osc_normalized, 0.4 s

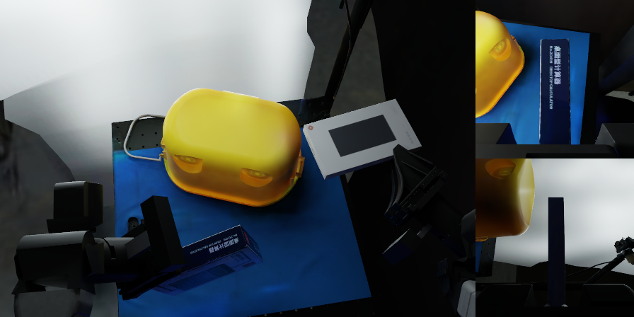R 463 -259 212, 81 58 -1, 2 -1 100, 11. L 325 157 206, 11 -63 -77, -98 -17 0, 28. Camera 170 59 929, 40 -6 -91, -14 -99 0

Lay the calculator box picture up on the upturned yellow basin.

[0.000, 0.000, 0.000, 0.000, 0.000, 0.000, 1.00, 0.120, -0.082, 0.118, -0.308, 0.159, 0.289, 1.00]
